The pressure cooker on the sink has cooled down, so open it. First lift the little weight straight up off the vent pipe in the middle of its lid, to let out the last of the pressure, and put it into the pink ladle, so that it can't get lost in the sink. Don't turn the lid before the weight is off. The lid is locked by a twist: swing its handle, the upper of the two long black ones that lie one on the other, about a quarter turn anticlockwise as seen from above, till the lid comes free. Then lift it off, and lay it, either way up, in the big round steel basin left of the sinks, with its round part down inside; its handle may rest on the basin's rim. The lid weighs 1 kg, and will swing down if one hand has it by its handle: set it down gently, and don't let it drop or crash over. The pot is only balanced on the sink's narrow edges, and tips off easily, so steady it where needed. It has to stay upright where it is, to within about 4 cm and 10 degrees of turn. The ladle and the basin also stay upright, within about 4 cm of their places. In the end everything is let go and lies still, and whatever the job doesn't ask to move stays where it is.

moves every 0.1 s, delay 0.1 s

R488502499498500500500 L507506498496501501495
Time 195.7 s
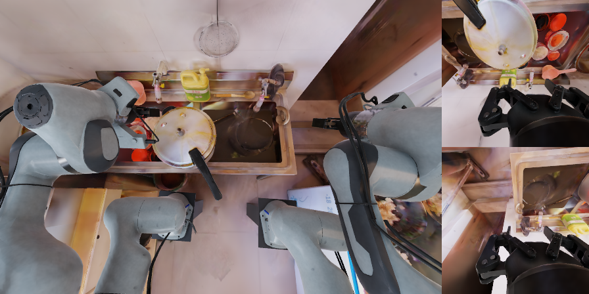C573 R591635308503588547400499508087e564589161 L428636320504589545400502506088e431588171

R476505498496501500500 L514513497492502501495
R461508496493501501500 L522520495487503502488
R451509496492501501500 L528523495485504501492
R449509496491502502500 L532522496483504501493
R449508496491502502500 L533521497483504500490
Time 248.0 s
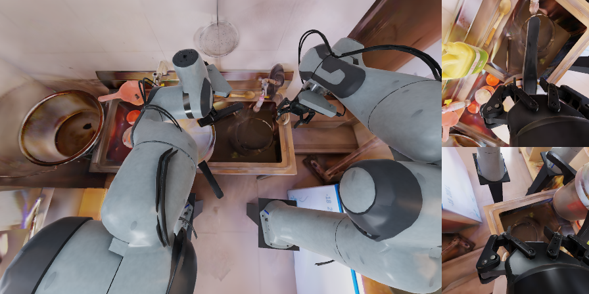C573 R571675324466585460409481536087e575566245 L485670339512599508551501414066e463567221

L485489475500529501493
L484494476499530501493
L482496476499530501500
L482496477499530502495
L482495477499531502500
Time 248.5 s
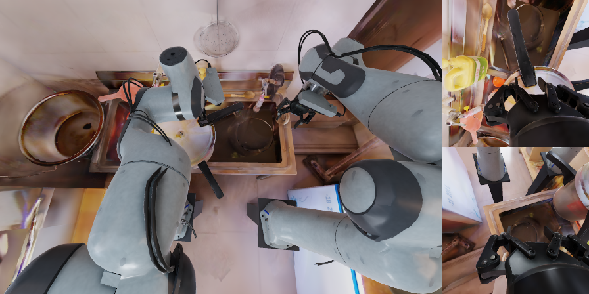C573 R571675324466585460409481536087e575566245 L478667333511599506520504402057e462568214

L483495477499531502494
L483494477499531502500
L483495477499531502500
L483495477499531502500
L484495477499531502495
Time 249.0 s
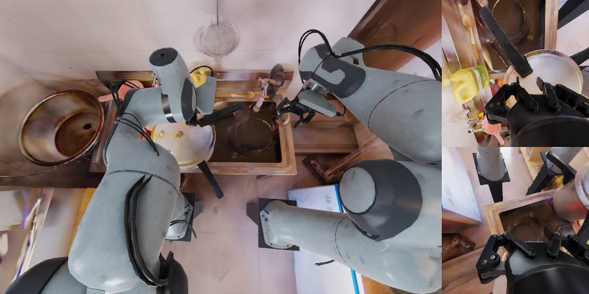C573 R571675324467585460409481536087e575566245 L470665328507600503481504402051e459569210

L484495477499531501495
L484495477499531501494
L483495477499531501500
L483495476499531502495
L483495476499531502500
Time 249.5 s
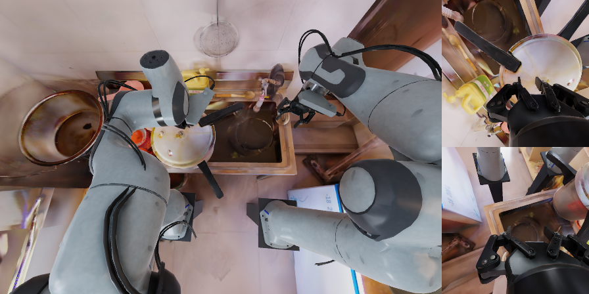C573 R571675324467585460409481536087e575566245 L462664323504600501448503415044e457569206

L484495476499529501494
L486496477499527501500
L489496479499523500500
L492497481499520500500
L494497483499517499500
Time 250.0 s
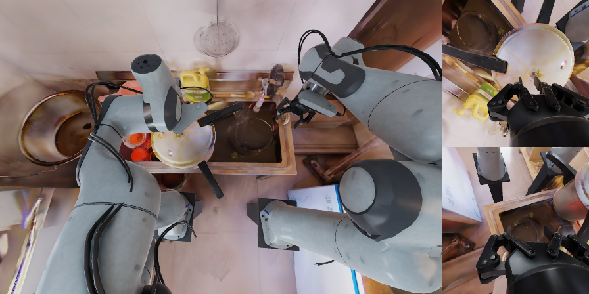C573 R571675324467585460409481536087e575566245 L456663319500600501426501433038e455571201

L495498484499515499500
L495498484498514499500
L495498484498514499500
L497498486498512499500
L499499488498509499500
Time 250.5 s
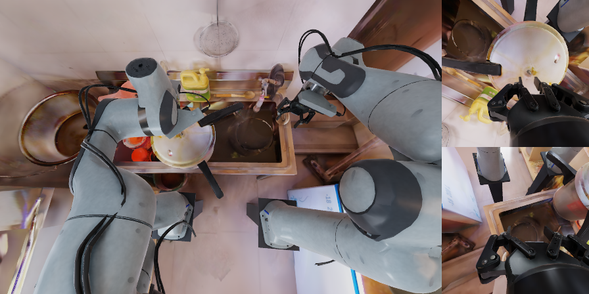C573 R571675324467585460409481536087e575566245 L453663317499600502418500443038e454572198

L501499489498507498500
L503499490498505498500
L503499490498504498500
L504499490498504498500
L503499492498503498500
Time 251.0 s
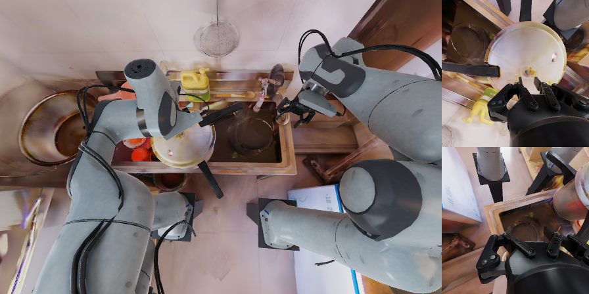C573 R571675324467585460409481536087e575566245 L452663315498600501416499446038e454572197

L502499495
L501500498
hold
hold
hold
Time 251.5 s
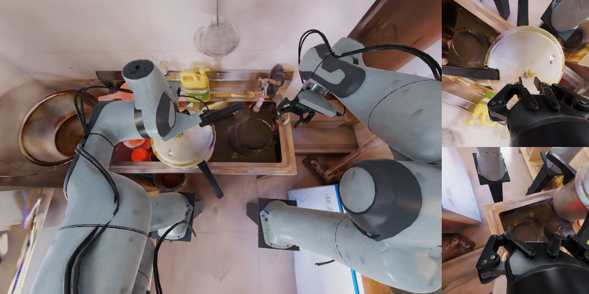C573 R571675324467585460409481536087e575566245 L453662314499600500414500449038e453572196

L501508501500500500494
L501515500500500500494
L501515501
L501517504
L502518506
L502518507
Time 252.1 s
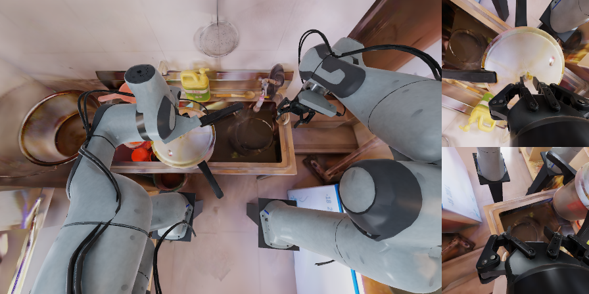C573 R571675324467585460409481536087e575566245 L452666312499600499414499449032e452572196

L503517507
L503513507
L504512507502500499494
L504512507502500499494
L504513507
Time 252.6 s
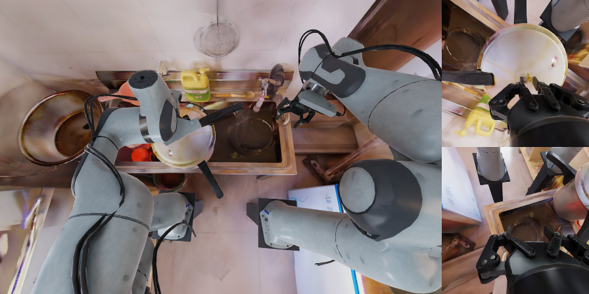C573 R571675324467585460409481536087e575566245 L451670312499600498414498449028e452571197

L504513507
L505511507
L505508507
L505505507
L505504507
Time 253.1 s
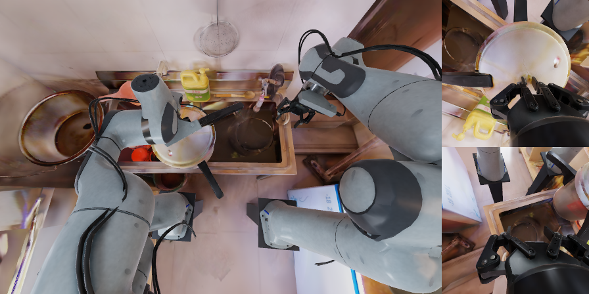C573 R571675324466585460409481536087e575566245 L451673312499600498414498449025e452571198

L505503507
L503503506
L502503504
L500502502
hold
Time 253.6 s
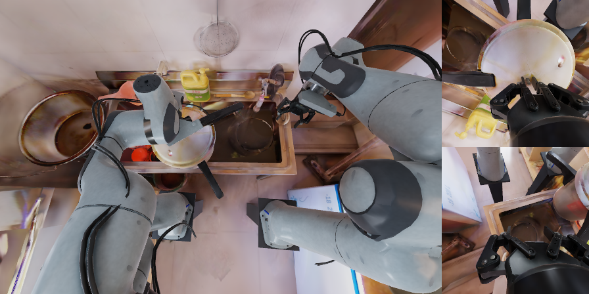C573 R571675324466585460409481536087e575566245 L453673313500600500414500449025e452571199

hold
hold
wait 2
L499501500500500500475
L499501500500500500475
L499501500500500500477
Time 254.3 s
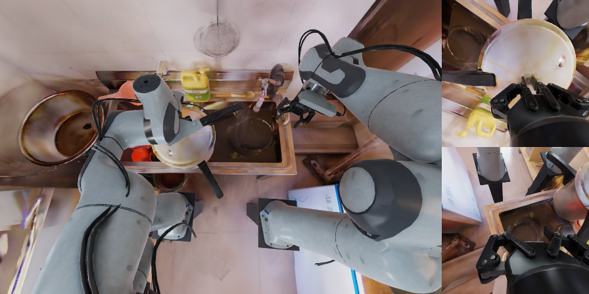C573 R571675324466585460409481536087e575566245 L453673314500600501414500449018e452571199

L499501499499500500486
L500499499500500500491
L500499499500500500491
L500500499500500500491
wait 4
L500495499
L500491499
L500483499
L500474499
L500463499
L500452499
L500447499
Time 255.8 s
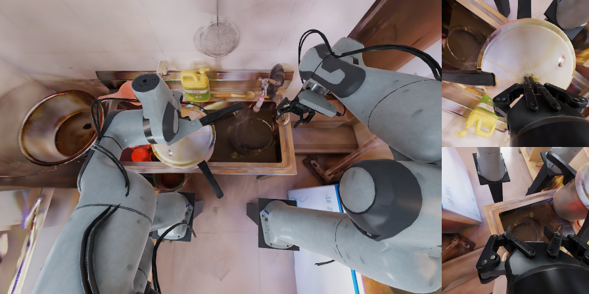C573 R571675324466585460409481536087e575566245 L452672314500600500415500448010e453571199

L500446499
L500455498
L499463499
L497469500
L496472500
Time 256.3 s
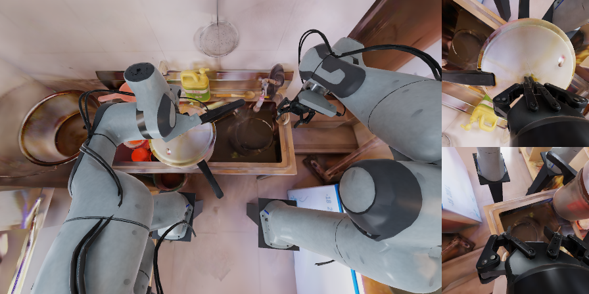C573 R571675324466585460409481536087e575566245 L453665313501600499415500448010e453572197

L496473501
L496473501
L497475501
L498482500
L500491499
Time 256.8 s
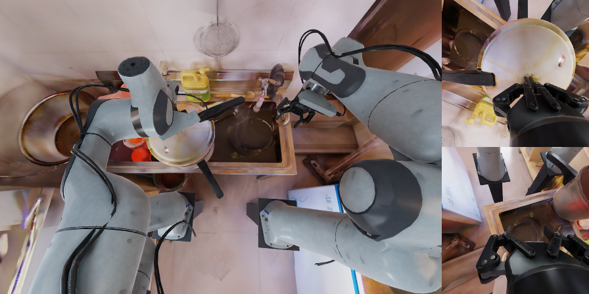C573 R571675324466585460409481536087e575566245 L452659314500600500414500448010e453573195

hold
L501504499
L501505500
L500505501
L500505501
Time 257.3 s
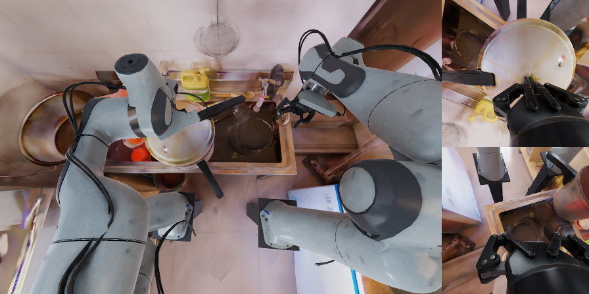C573 R571675324466585460409481536087e575566245 L452657313500600501414500449010e453573194

L500504501
L500503502
L500501502
L500500502
L500499502
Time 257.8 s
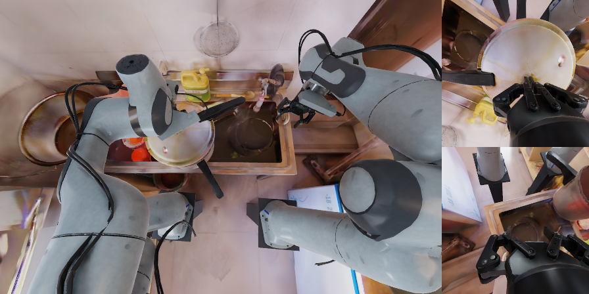C573 R571675324466585460409481536087e575566245 L452658313500600499414500449010e453573194

L500499502
hold
hold
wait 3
L487499499500497500491
L475498499500495500491
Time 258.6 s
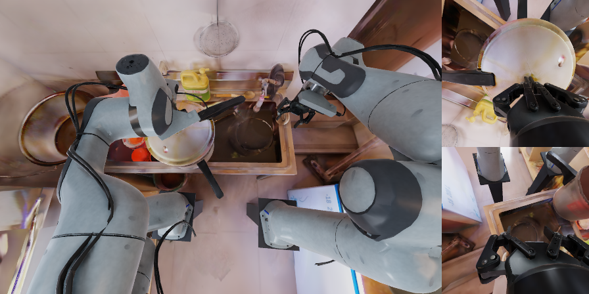C573 R571675324466585460409481536087e575566245 L452658313500600500414500448010e453573195

L461497498500492500491
L452497498500490500491
L450497497500490500491
L450496497500490500491
L451496497500491500491
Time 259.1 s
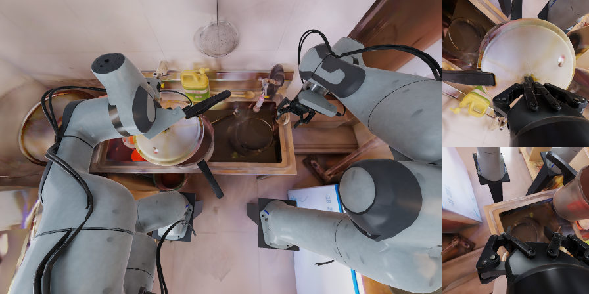C573 R571675324466585460409481536087e575566245 L438657314500600500421500439010e453572196

L451496497499491500491
L463497498499494500491
L462497499499494500491
L460496501499494500491
L454495502500493500491
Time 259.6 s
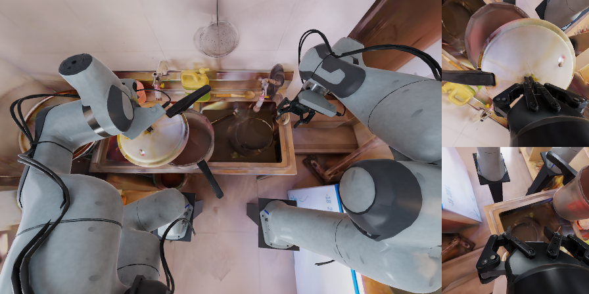C573 R571675324466585460409481536087e575566245 L421657312499600500431500428010e455572198

L462495503500495499491
L460495503500494499491
L459495503499494499491
L453495503499492499491
L461495504499494499491
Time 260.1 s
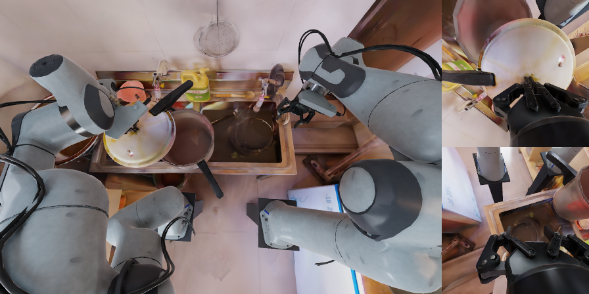C573 R571675324466585460409481536087e575566245 L407656312500600501439501421010e455570202

L459496504499494499491
L458496504499493499491
L453496504499492499491
L461496504499494499491
L459497504499493499491
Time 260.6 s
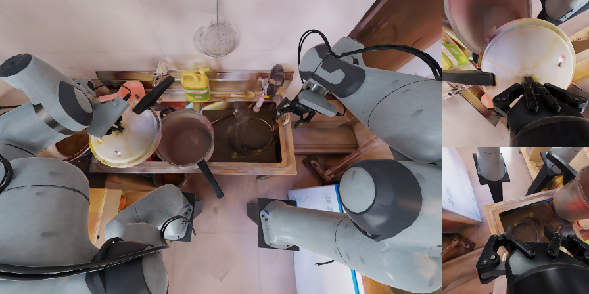C573 R571675324466585460409481536087e575566245 L392655312500600502449501414010e453567209

L458497504500492499491
L453498503500490499491
L461498503500492499491
L459498503499491499491
L458498504499490499491
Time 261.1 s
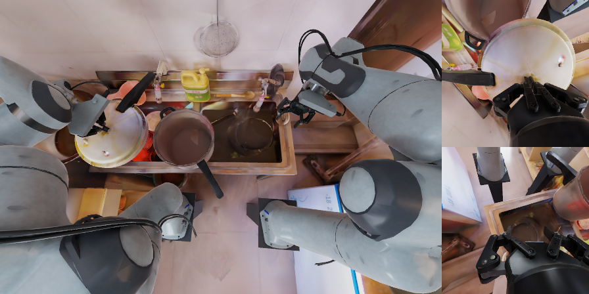C573 R571675324466585460409481536087e575566245 L377655312500600503459503409010e448564217

L453498505500488499491
L461499505500491499491
L459500506500490499491
L457501506500489499491
L452501507500488500491
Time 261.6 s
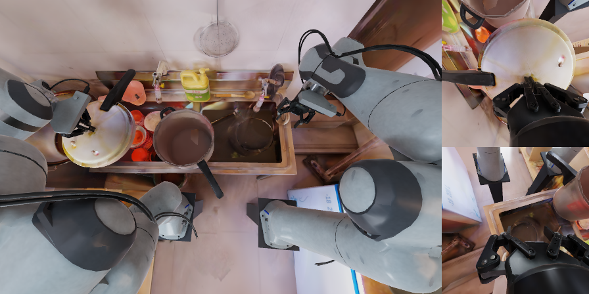C573 R571675324466585460409481536087e575566245 L361655313500600504474504404010e441563225

L460501506500490500491
L459503507501490499491
L457504509501489499491
L453504510502487499491
L461504509502489499491
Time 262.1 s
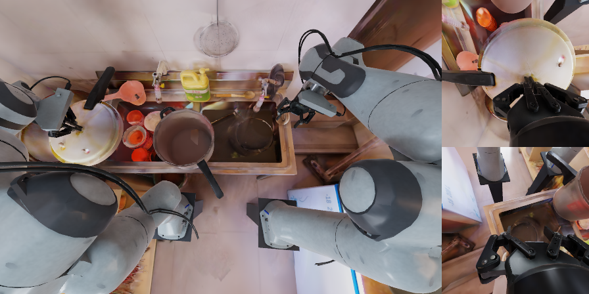C573 R571675324466585460409481536087e575566245 L348656314499600506486505401010e435562231

L460505511503489499491
L459506513503488499491
L455507515504486499491
L464506514504488498491
L462507515505488498491
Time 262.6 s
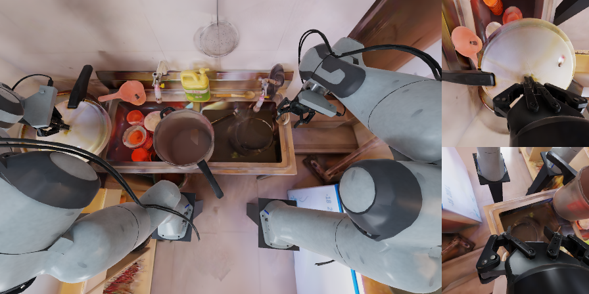C573 R571675324466585460409481536087e575566245 L332658316496600508502508400010e426563238

L460509516506486498491
L456509517506485498491
L464508515505488498491
L462509516506488498491
L460510517506486499491
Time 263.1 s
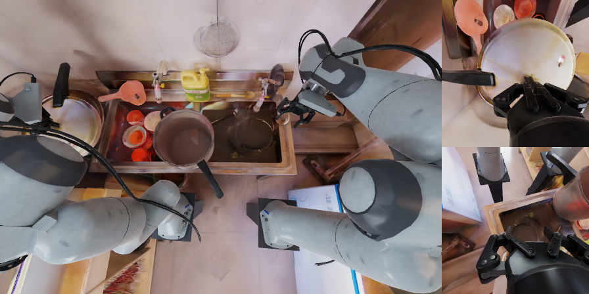C573 R571675324466585460409481536087e575566245 L318660319494599511518512402010e417566245

L455510518507484499491
L463509515506488499491
L462511515506488499491
L460512516506487499491
L455513518507485499491
